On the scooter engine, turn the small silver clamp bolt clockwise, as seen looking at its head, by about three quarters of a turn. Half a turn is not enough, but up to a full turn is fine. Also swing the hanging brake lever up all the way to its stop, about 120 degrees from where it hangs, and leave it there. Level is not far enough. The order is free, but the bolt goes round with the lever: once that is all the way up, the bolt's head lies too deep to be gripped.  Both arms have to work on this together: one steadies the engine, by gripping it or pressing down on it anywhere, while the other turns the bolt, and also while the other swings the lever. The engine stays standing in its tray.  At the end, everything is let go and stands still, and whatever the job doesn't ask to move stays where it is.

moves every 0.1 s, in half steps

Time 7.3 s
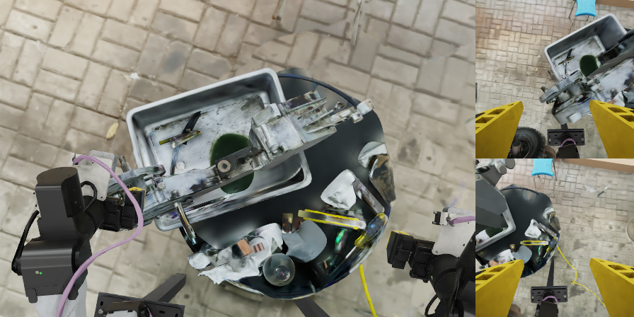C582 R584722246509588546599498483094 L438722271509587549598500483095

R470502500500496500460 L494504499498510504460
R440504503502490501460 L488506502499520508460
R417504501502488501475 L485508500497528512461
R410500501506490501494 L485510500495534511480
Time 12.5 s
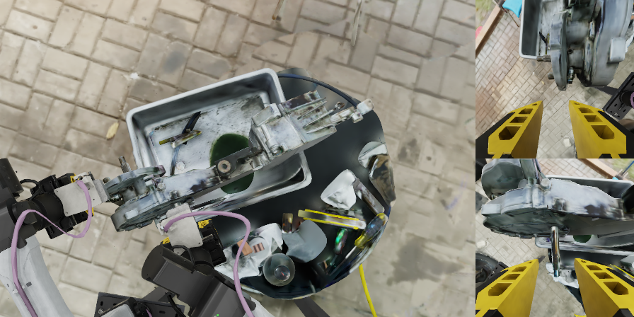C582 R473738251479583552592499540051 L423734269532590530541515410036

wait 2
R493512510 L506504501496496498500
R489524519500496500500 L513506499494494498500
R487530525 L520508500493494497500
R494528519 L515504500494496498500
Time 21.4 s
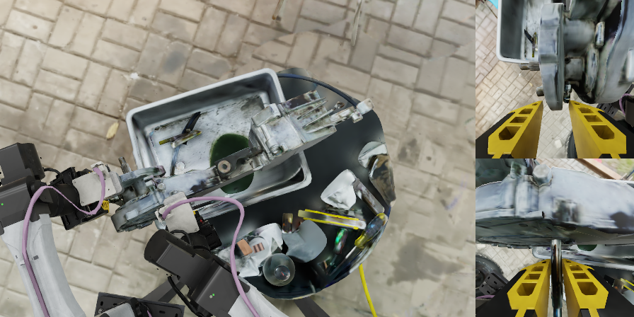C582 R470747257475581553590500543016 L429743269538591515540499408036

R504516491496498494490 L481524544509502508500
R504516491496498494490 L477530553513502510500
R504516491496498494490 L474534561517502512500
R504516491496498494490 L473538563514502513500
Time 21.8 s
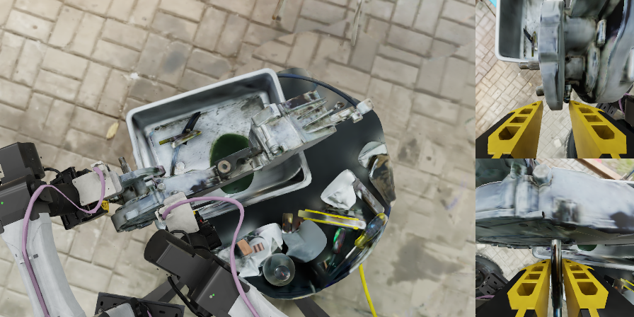C582 R470747257475581553590500543016 L429743269537592514540498408036

R504516491496498494490 L472542564514504513500
R504516491496498494490 L472542564514504513500
R504516491496498494490 L472542564514504513500
R504516491496498494490 L480532537512502507500
R503516493495498496490 L487524514509500504500
R505516493495498496490 L489524511508500501500
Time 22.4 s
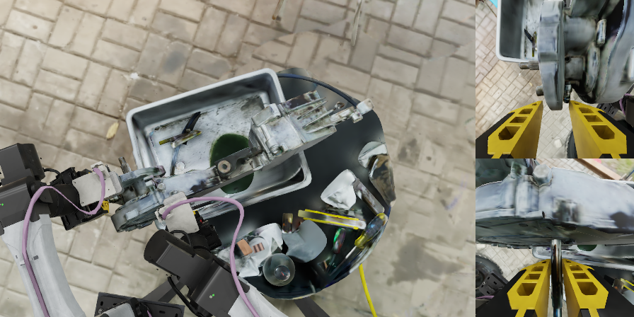C582 R470747257475581554590500543016 L429743269537591516540499408036

R505516493496498494490 L491514501502502501500
R506516492496498494490 L494504489496502498500
R506516492496498494490 L499492493505502498500
R506516492496498494490 L503480497514500497500
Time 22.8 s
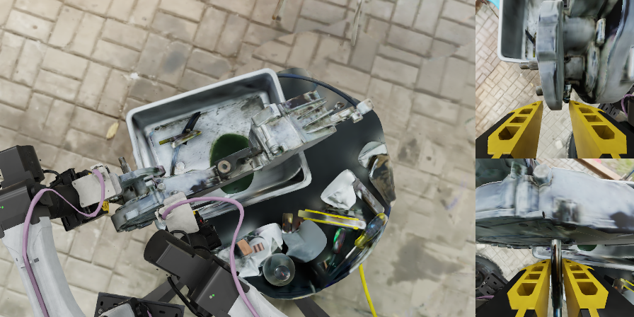C582 R470747257475581554590500543016 L429743269538591517540500408036

R506516492496498494490 L504482502509500499500
R506516492496498494490 L505486504500500500500
R506516492496498494490 L504490502
R506516492496498494490 L501494503497500501500
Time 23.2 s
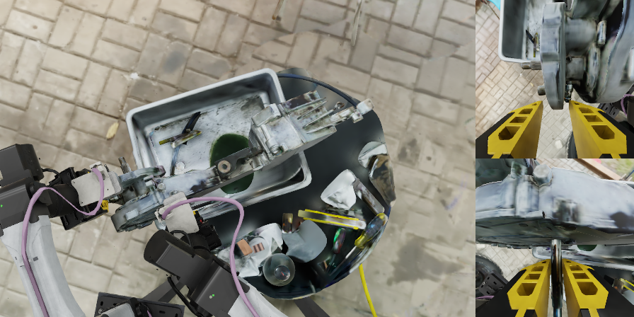C582 R470747257475581554590500543016 L429743270538591516540500408036

R506516492496498494490 L501502503
R506516492494498493490 L499506506
R506516492494498493490 L498510510501502503500
R505516493495498496490 L499510508
R503514493495498496490 L499510508
R503514493495498496490 L499510508
R503516493495498496490 L499510508
R503514493495498496490 L499510508
R503516493495498496490 L499510508
R505516493495498496490 L499510508
R505516493495498496490 L499510508
R506516492493498495490 L501516503496504500500
R506516492493498495490 L501522498489504500500
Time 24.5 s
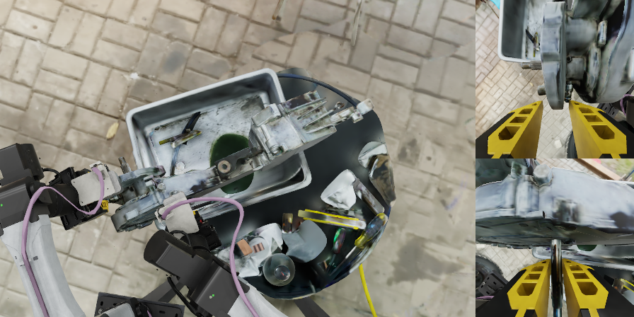C582 R470747257475581554590500543015 L429743270537591516541499409036

R506516492493498495490 L494526513495504502500
R505514493495498496490 L490528524500504504500
R503514493495498496490 L485530530503504508500
R503514493495498496490 L484530532505504509500
R503514493495498496490 L482532538507504509500
R503514493495498496490 L479534543509504510500
R503514493495498496490 L477534549511504511500
R503514493495498496490 L475536554512504514500
R503514493495498496490 L470536559513504514500
R503514493495498496490 L470538559513504514500
R503514493495498496490 L470540561515504515500
R503514493495498496490 L470540561515504515500
R503514493495498496490 L470540561515504515500
R503514493495498496490 L471540562515504515500
R503514493495498496490 L471540562515504515500
R503514493495498496490 L471540562515504515500
R503514493495498496490 L471540562516504513500
R503514493495498496490 L471538562516504513500
R503514493495498496490 L471540562515504515500
R503514493495498496490 L482528538509504510500
R503514493495498496490 L489518519504504506500
R503514493495498496490 L493516517505504504500
R503514493495498496490 L497498501512500503500
R503514493495498496490 L502482486520498498500
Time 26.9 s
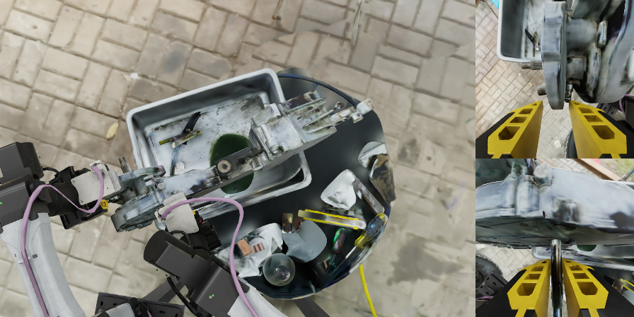C582 R470747257475580554590499543016 L429743270537591516541499409037

R503514493495498496490 L503486488511500500500
R503514493495498496490 L506490496500502500500
R503514493495498496490 L507494499
R503514493495498496490 L504498495494502498500
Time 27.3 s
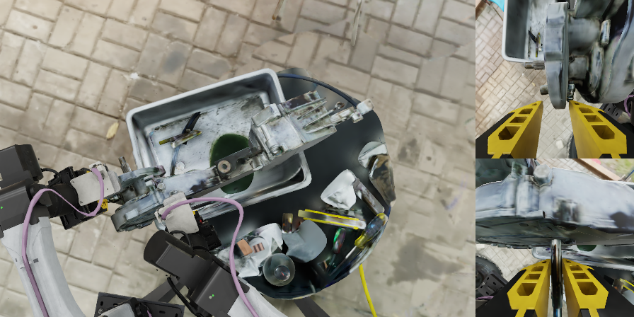C582 R470747257475580554590499543016 L428743270537591518541502409037

R503514493495498496490 L503502493
R503514493495498496490 L502506494496502500500
R503514493495498496490 L501510498496504500500
R503514493495498496490 L501510498
R503514493495498496490 L501510498
R503514493495498496490 L501510498
R503514493495498496490 L501510498
R503514493495498496490 L501510498
R503514493495498496490 L501510498
R503514493495498496490 L501510498
R503514493495498496490 L501510498
R503514493495498496490 L504502491
R503514493495498496490 L506494485498502499500
R503514493495498496490 L504488485505500498500
R503514493495498496490 L504482485512500497500
R503514493495498496490 L506486487505500498500
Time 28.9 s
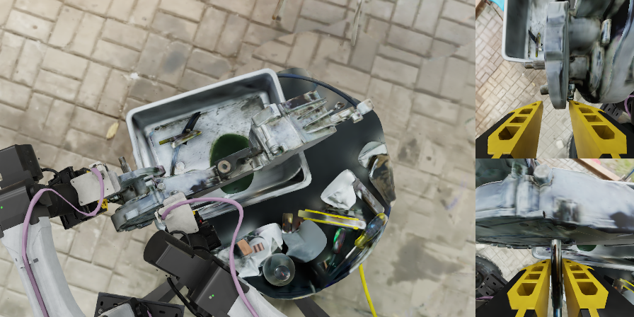C582 R470747257475580554590499543016 L428743270536591519541503409037

R503514493495498496490 L509488489498502499500
R503514493495498496490 L508492492
R503514493495498496490 L508496492494502498500
R503514493495498496490 L506500492494502498500
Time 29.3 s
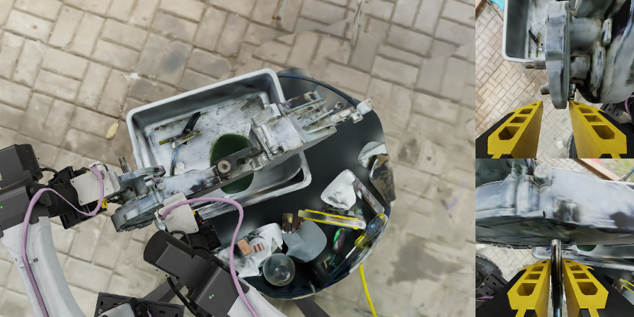C582 R470747257475580554590499543016 L428743271537591519541502409037

R503514493495498496490 L507500490494502498500
R503514493495498496490 L507500490494502498500
R503514493495498496490 L507498490494502498500
R503514493495498496490 L507498490
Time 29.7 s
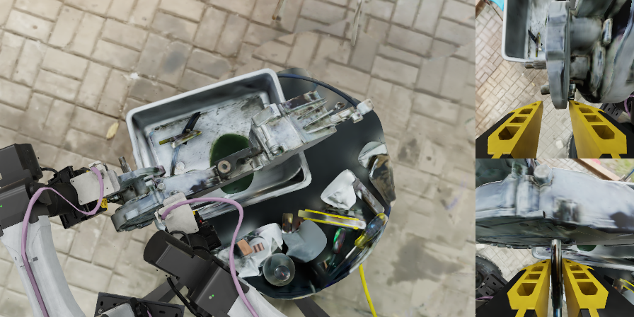C582 R470747257475580554590499543016 L428743271537591518541502409037

R503514493495498496490 L507498490
R503514493495498496490 L507498490
R503514493495498496490 L507498490
R503514493495498496490 L507498490
R503514493495498496490 L507498490
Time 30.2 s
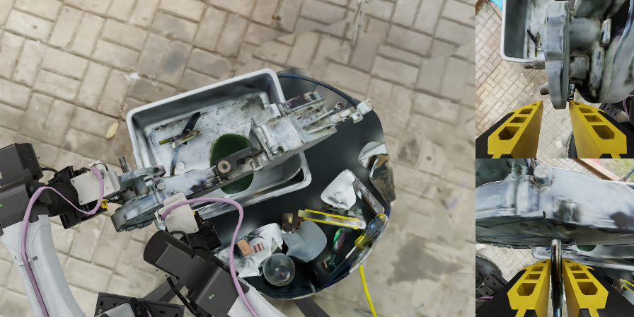C582 R470747257475580554591499543016 L428743270537591517541500409037

R503514493495498496490 L506498492
R503514493495498496490 L502498496
R503514493495498496490
R503514493495498496490 L497498503
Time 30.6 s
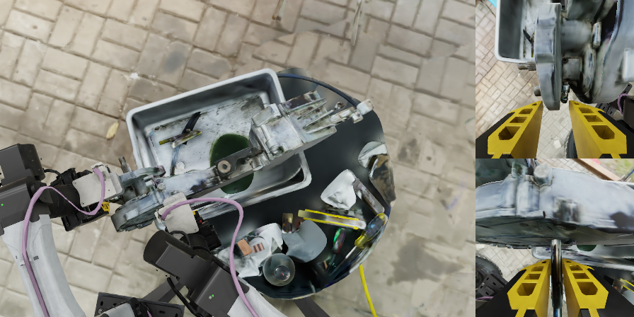C582 R470747257475580554591499543016 L429743269538591514540498408037

R503514493495498496490 L496498505
R503514493495498496490 L496498505
R503514493495498496490 L498498506
R503514493495498496490 L498498506
R503514493494498498490 L498498506
R503514493495498496490 L498498504
R503514493495498496490
R503514493495498496490
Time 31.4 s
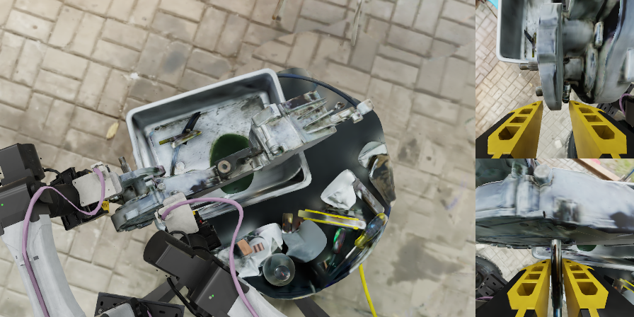C582 R470747257475580554591499543015 L429743269538591515540499408037

R503514493494498498490
R503514493494498498490
R503514493494498498490
R503514493495498496490 L500500500
R503514493495498496490 L499502502
R503514493495498496490 L494510513501502503500
R503514493494498498490 L489520521502502505500
R503514493494498498490 L485522530506502507500
R503514493494498498490 L480524537506500507500
R503514493494498498490 L476526542509500508500
R503514493495498496490 L474528545509500510500
R503514493493498495490 L472530551511500511500
R503514493494498498490 L472532555512500512500
R503514493494498498490 L468534560514500513500
R503514493494498498490 L468534560514500513500
R503514493494498498490 L467538562514502513500
R503514493493498495490 L466542564513502514500
R503514493494498498490 L466540564513502514500
R503514493494498498490 L466540564513500514500
R503514493493498497490 L466540564513500514500
R503514493493498497490 L466540564513500514500
R503514493494498498490 L466540564513500514500
R503514493494498498490 L466540564513500514500
R503514493493498497490 L466540564513500514500
R503514493493498497490 L466540564513500514500
R503514493494498498490 L468544558510502513500
R503514493493498497490 L472548555505502513500
R503514493493498497490 L473550554505502513500
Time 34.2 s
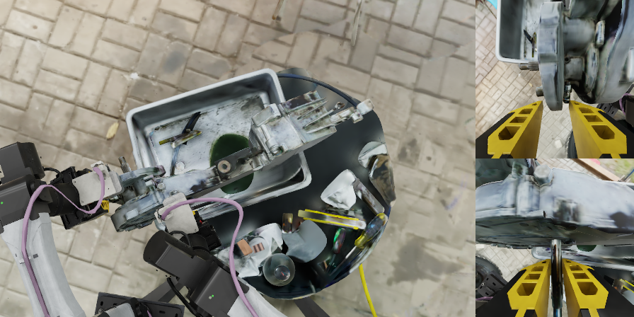C582 R470747257475580554591499542016 L429743269538591514539498408037

R503514493493498497490 L473552554505502513500
R503514493493498497490 L473556552503502512500
R503514493493498497490 L473556552503502512500
R503514493493498497490 L473556552503502512500
R503514493493498497490 L473556552503502512500
R503514493493498497490 L473556552503502512500
R503514493493498497490 L473556552503502512500
R503514493493498497490 L473556552503502512500
R503514493493498497490 L473556552503502512500
R503514493493498497490 L473556552503502512500
R503514493493498497490 L476560546502504512500
R503514493493498497490 L478562541498504510500
R503514493493498497490 L482564538495504511500
R503514493493498497490 L481568535493504510500
R503514493493498497490 L481572533491504511500
R503514493493498497490 L481570533492504509500
R503514493493498497490 L481570533492504509500
R503514493493498497490 L481570533492504509500
R503514493493498497490 L481570533492504509500
R503514493493498497490 L481570533492504509500
R503514493493498497490 L481568533493504510500
R503514493493498497490 L481568533493504510500
R503514493493498497490 L481568533492504509500
R503514493493498497490 L481570533492504509500
R503514493493498497490 L490570513482506506500
R503514493493498497490 L501568492473506502500
R503514493493498497490 L499568493473506502500
R503514493493498495490 L499568493475506502500
R503514493493498497490 L499570493475506502500
R503514493493498497490 L498570495475506502500
R503514493493498497490 L495552496488502502500
R503514493493498497490 L492532494502498501500
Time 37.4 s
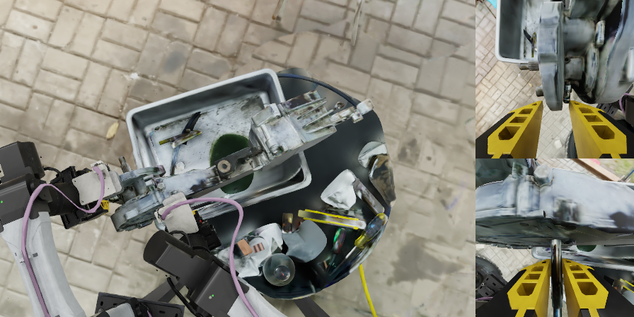C582 R470747257475580554591499543016 L429743269538591515539499408037

R503514493493498497490 L491520492
R503514493493498495490 L489510491
R503514493493498497490 L494494493503498499500
R503514493493498497490 L499480493512496498500
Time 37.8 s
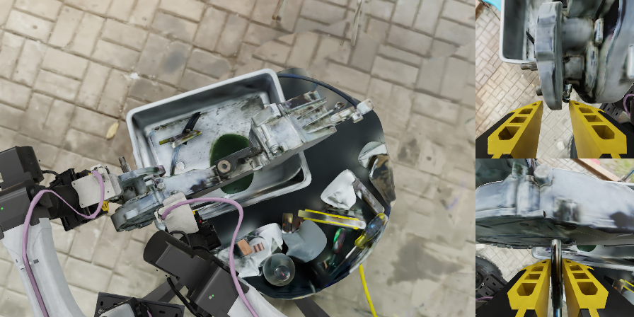C582 R470747257475580554591499543016 L429743269538591518539502408037

R503514493493498497490 L502482496504496500500
R503514493493498497490 L504486500497498501500
R503514493493498497490 L506496501493500501500
R503514493493498497490 L503506499489498500500
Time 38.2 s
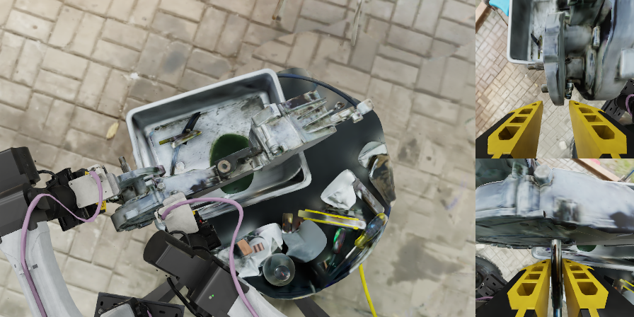C582 R470747257475580554591499543016 L428740270537591521539505408037

R503514493493498497490 L502518494487498499500
R503514493493498495490 L501518494487498499500
R503514493493498497490 L501514492489498500500
R503514493493498497490 L501514492489498500500
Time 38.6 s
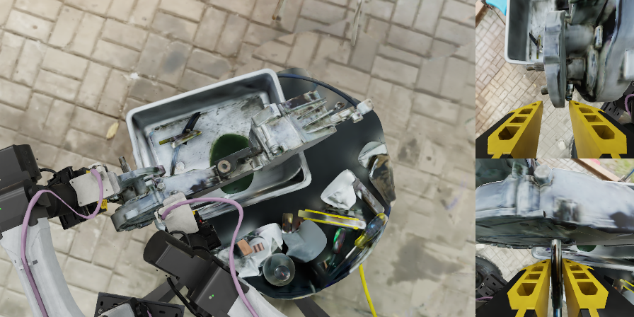C582 R470747257475580554591499543016 L429741270537591519539504408037

R503514493493498495490 L499512491491498501500
R503514493493498497490 L499512491491498501500
R503514493493498497490 L499512491491498501500
R503514493493498497490 L501512492492498499500
R503514493493498497490 L501510494492498499500
R503514493493498497490 L501508494
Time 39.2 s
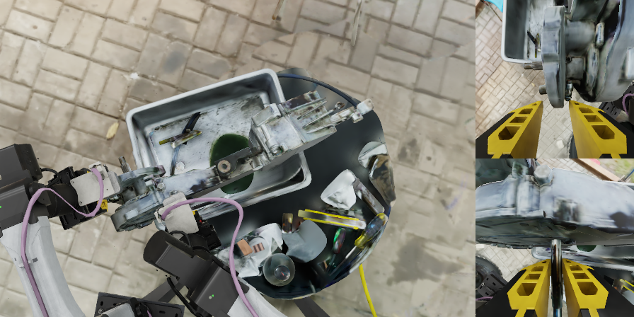C582 R470747257475580554591499543016 L428742270537591518540501408037

R503514493493498497490 L502506496
R503514493493498497490 L502502496
R503514493493498497490
R503514493493498497490
R503514493493498497490
R503514493493498497490
R503514493493498497490 L503500497
R503514493493498497490 L508500492
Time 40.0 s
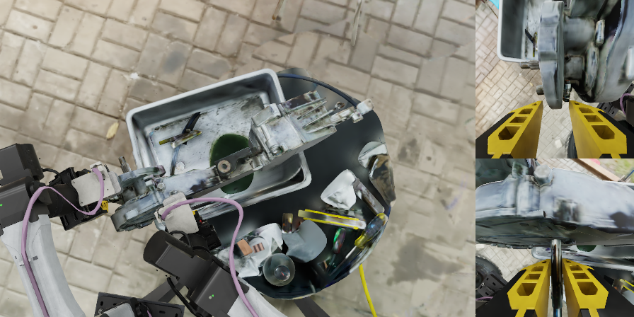C582 R470747257475580554590499543016 L429743269538591515540499408037

R503514493493498497490 L508504492498502499500
R503514493493498497490 L506504496498502499500
R503514493494498498490 L503500499499496497500
R503514493493498497490 L503502499498492495500
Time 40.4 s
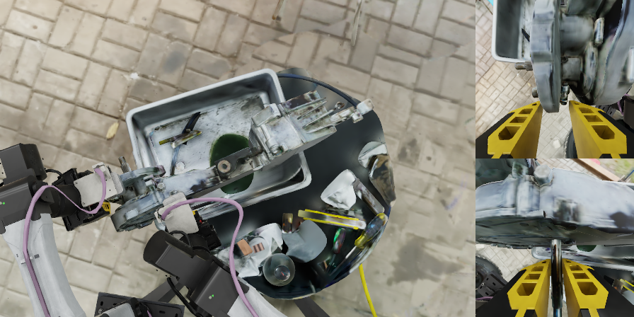C582 R470747257475580554590499543016 L430744268538591513540496409037

R503514493493498497490 L503502499497488492500
R503514493494498498490 L502502501495486491500
R503514493494498498490 L503498503498486490500
R503514493493498497490 L503498503498488490500
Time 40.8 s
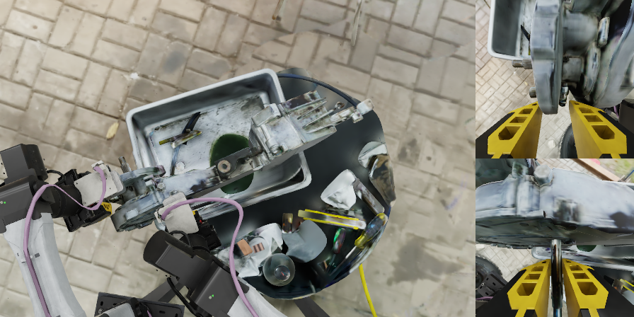C582 R470747257475580554590499543016 L430745268539591512544493411037

R503514493493498497490 L503498503499490491500
R503514493493498497490 L503498503501494492500
R503514493493498497490 L502496505501496492500
R503514493494498498490 L502496505503496493500
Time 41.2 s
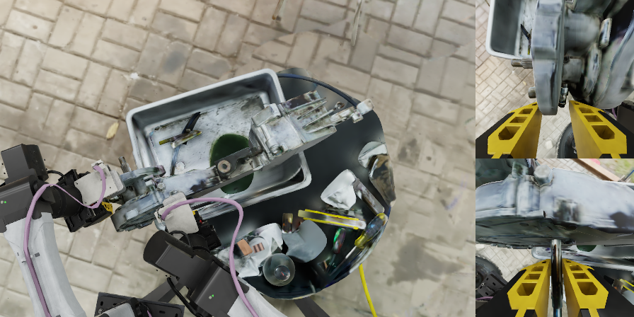C582 R470747257475580554590499543016 L430745268540591512546491412037

R503514493493498497490 L502496505503496493500
R503514493493498497490 L502496505502496494500
R503514493493498497490 L502496505
R503514493493498497490 L501498503
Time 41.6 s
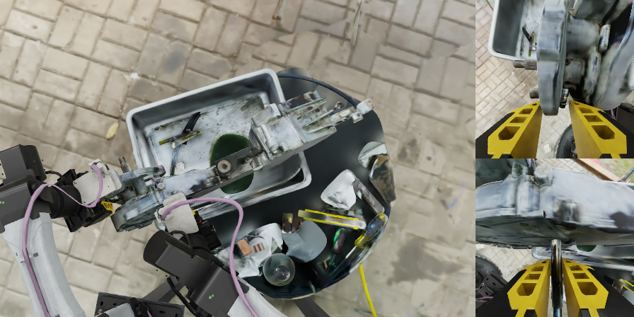C582 R470747257475580554590499543016 L430745268542590513547490412037

R503514493494498498490
R503514493493498497490
R503514493493498497490
R503514493493498497490
R503514493494498498490 L496492500508508508500
R503514493493498497490 L491484501513516516500
R503514493493498497490 L493480501513514514500
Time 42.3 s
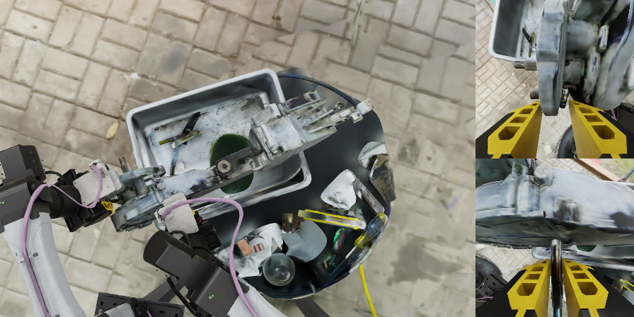C582 R470747257475580554590499543016 L430745268542590513546491412037

R503514493494498498490 L493476501513510514500
R503514493494498498490 L496478500512508514500
R503514493493498497490 L496482498510506513500
R503514493493498497490 L494484498510506513500
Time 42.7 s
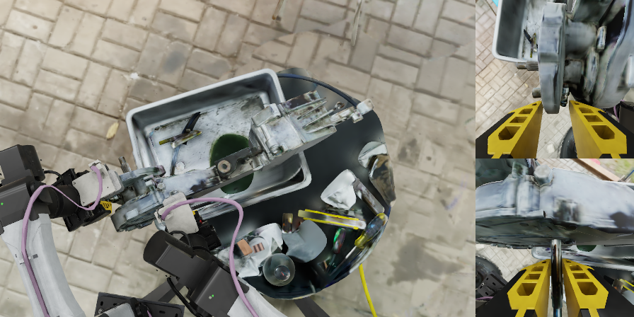C582 R470747257475580554590499543016 L430744268541590514545493411037

R503514493494498498490 L494484498508506512500
R503514493494498498490 L494484498508506512500
R503514493493498497490 L494486498508506512500
R503514493493498497490 L496486498507506509500
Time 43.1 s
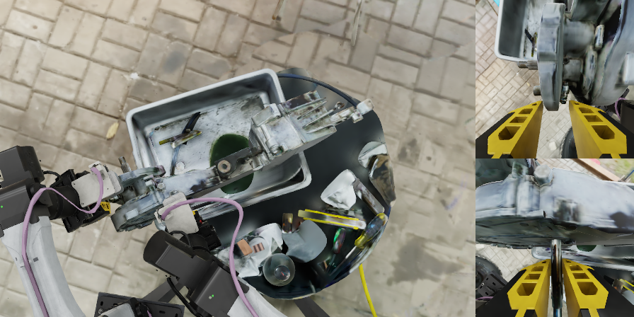C582 R470747257475580554590499543016 L430743268539591516544497410037

R503514493493498497490 L498492499506504507500
R503514493494498498490
R503514493494498498490
R503514493494498498490
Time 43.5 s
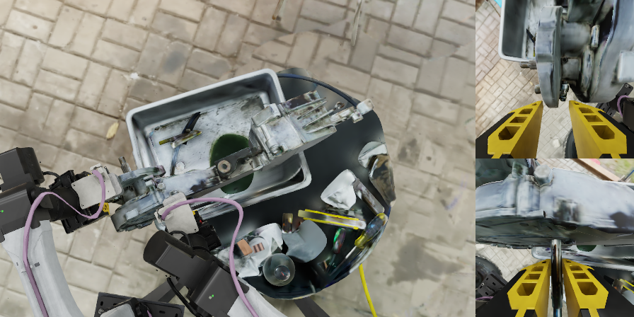C582 R470747257475580554590499543016 L429742268537591517543500410037

R503514493493498497490 L498502499498500499492
R503514493493498497490 L498504499498500499492
R503514493494498498490 L501504494496500498494
R503514493494498498490 L503504488493500495500
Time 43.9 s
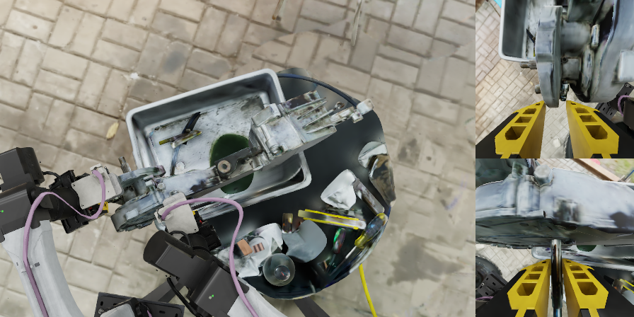C582 R470747257475580554590499543016 L429742268536592517542500409028

R503514493493498497490 L504504485492500494500
R503514493493498497490 L509506480490500493500
R503514493494498498490 L507504483490500493500
R503514493494498498490 L507504483490498493500
R503514493494498498490 L507504483490498493500
R503514493493498497490 L507504483490498493500
R503514493493498497490 L507504483490498493500
R503514493494498498490 L507504483490498493500
R503514493494498498490 L509504484490498493500
R503514493493498497490 L509504484490498493500
R503514493493498497490 L509504484492500494500
R503514493494498498490 L509504484492500494500
R503514493494498498490 L509504484492500494500
R503514493493498497490 L509504484492500494500
R503514493493498497490 L509504484492500494500
R503514493494498498490 L509504484491500496500
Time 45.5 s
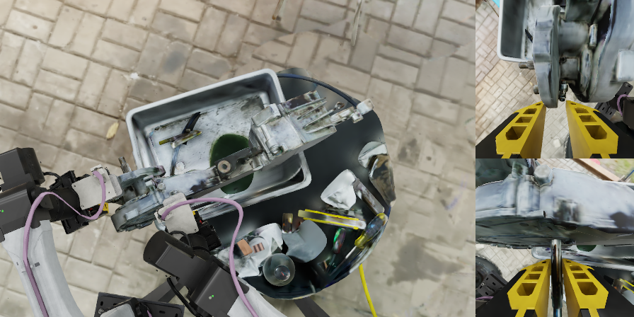C582 R470747257475580554590499543016 L429742268537591516542500409028

R503514493494498498490 L509504484491500496500
R503514493494498498490 L507502483491500496500
R503514493493498497490 L507502483491500496500
R503514493493498497490 L507502483491500496500
R503514493494498498490 L507502483491500496500
R503514493494498498490 L507500483491500496500
R503514493494498498490 L507500483491500496500
R503514493493498497490 L507500483491500496500
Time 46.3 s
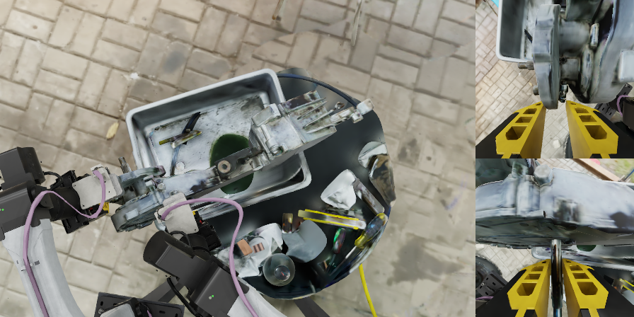C582 R470747257475580554590499543016 L430742268538591516542499409028

R503514493493498497490 L507500483493500497500
R503514493494498498490 L507498483493500497500
R503514493494498498490 L507498483493500497500
R503514493494498498490 L505498483493500497500
R503514493494498498490 L505500483493500497500
R503514493493498497490 L505506483490500498500
R503514493493498497490 L504514485488500497500
R503514493494498498490 L504522485484502497500
R503514493494498498490 L504530485481502498500
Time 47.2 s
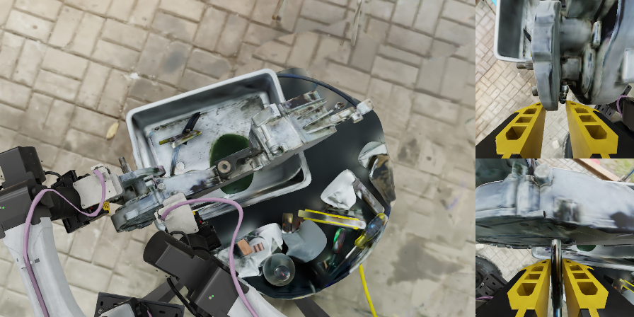C582 R470747257475580554590499543016 L430743268538591515542497409028

R503514493494498498490 L503526484483502499500
R503514493493498497490 L500532485482502501500
R502514494493498497490 L500538485480504500500
R502514494494498498490 L500540485478504501500
R503514493494498498490 L500546485478504501500
R503514493494498498490 L500552485475504502500
R502514494494498498490 L500552485475504502500
R502514494494498498490 L500556485473506502500
R503514493493498497490 L498560484473506502500
R503514493493498497490 L498560484473506502500
R503514493494498498490 L497558486473506502500
R503514493494498498490 L497558486473506502500
R503514493494498498490 L497558486473506502500
R503514493494498498490 L497556486474506504500
R503514493493498497490 L497556486474506504500
R503514493493498497490 L497556486474506504500
R503514493494498498490 L497556486474506504500
R503514493494498498490 L494554498482504506495
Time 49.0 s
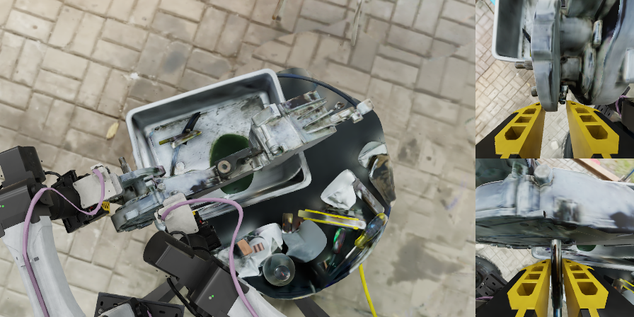C582 R470747257475580554590499543016 L430744268539591514542496409029

R503514493494498498490 L492554508492504508495
R503514493493498497490 L488554519496502509495
R503514493493498497490 L485554526499502513505
R503514493494498498490 L482554532499504513500
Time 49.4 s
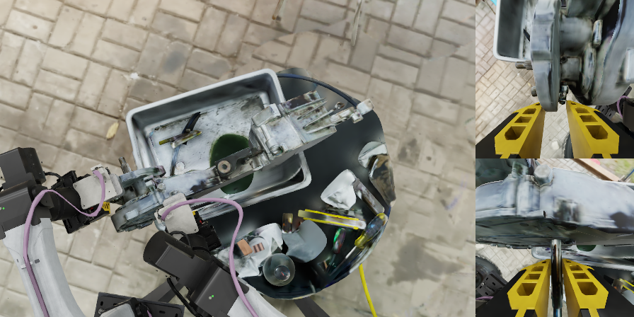C582 R470747257475580554590499543016 L430744268539591515542497409029

R503514493494498498490 L480554533499504513500
R503514493493498497490 L479554534501504513500
R503514493493498497490 L479558534501504513500
R502514494494498498490 L479564534499504513500
R502514494494498498490 L479568534498504514500
R503514493494498498490 L479572534498504514500
R503514493494498498490 L479574534498504514500
R502514494494498498490 L480576533496504514500
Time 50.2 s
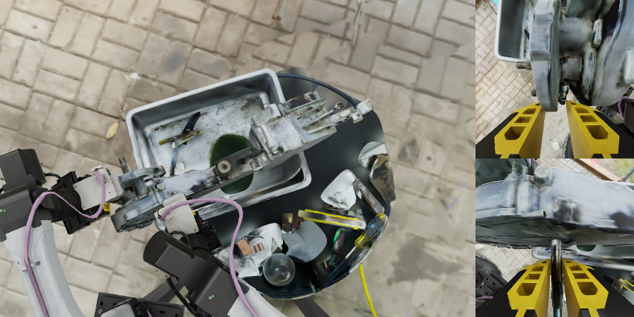C582 R470747257475580554590499543016 L430744268538591517543499409029

R502514494493498497490 L480576533496504514500
R503514493493498497490 L480576533494504513500
R503514493494498498490 L480574533494504513500
R503514493494498498490 L480572533494504513500
